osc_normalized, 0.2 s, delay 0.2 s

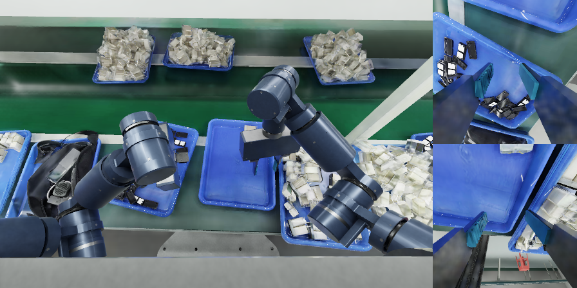R 393 -147 89, -26 -4 -96, 17 -99 0, 59. L 396 134 95, 14 -1 -99, -97 -20 -14, 38. Base. Head 0 62. Camera 154 2 695, 48 0 -88, 0 -100 -1

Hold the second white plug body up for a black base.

[0.000, 0.000, 0.000, 0.000, 0.000, 0.000, -0.26, 0.000, 0.000, 0.000, 0.000, 0.000, 0.000, 0.20, 0.065, -0.002, 0.000, 0.000, 0.000]
